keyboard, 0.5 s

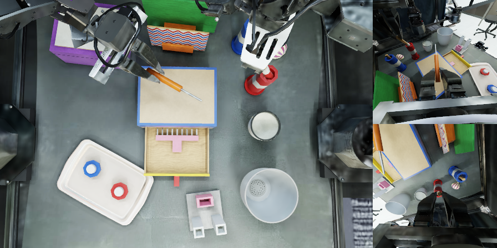R 153 494 193, 0 100 -1, 42 0 91, 10. L -43 518 144, 74 50 -45, -52 0 -85, 12. Camera 700, 3 100 8, 100 -3 0

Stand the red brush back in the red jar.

R> a8 r19 w5 x10 L> x12
